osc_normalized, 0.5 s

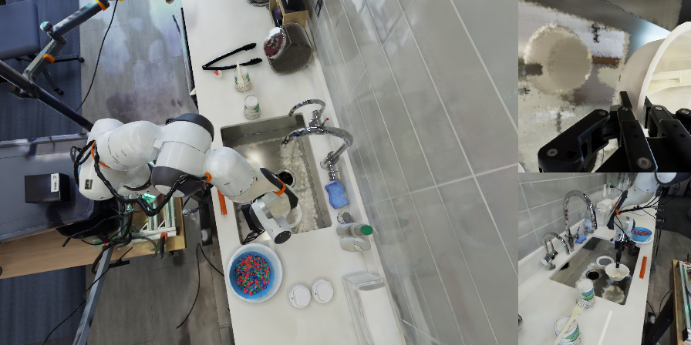R 453 -93 110, -19 68 -71, -15 70 70, 14. Camera 433 -297 1244, 4 24 -97, 99 -16 0

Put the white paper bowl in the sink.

[0.004, 0.027, -0.192, 0.002, 0.002, 0.067, 0.68]
